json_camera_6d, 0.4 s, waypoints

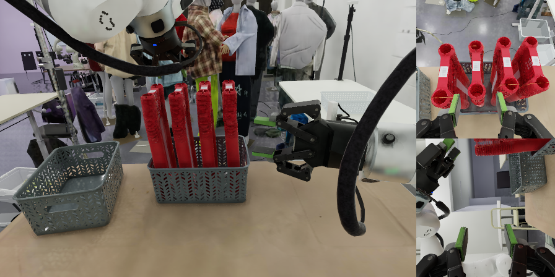R 90 -3 448, -92 -12 37, 5 90 42, 49. L -89 -161 611, 7 33 94, 100 -3 -7, 51. Camera 507, -5 -90 -42
{"right": {"position": [0.090, -0.003, 0.448], "rotation": [0.390, -0.407, 0.826, 0.051, 0.905, 0.422], "gripper": 0.049}, "left": {"position": [-0.089, -0.161, 0.611], "rotation": [-0.009, -0.944, 0.329, 0.997, -0.032, -0.066], "gripper": 0.051}}

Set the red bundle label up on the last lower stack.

{"right": {"position": [0.090, -0.003, 0.448], "rotation": [0.388, -0.413, 0.824, 0.044, 0.901, 0.431], "gripper": 0.050}, "left": {"position": [-0.089, -0.159, 0.609], "rotation": [-0.005, -0.939, 0.345, 0.998, -0.026, -0.058], "gripper": 0.050}}
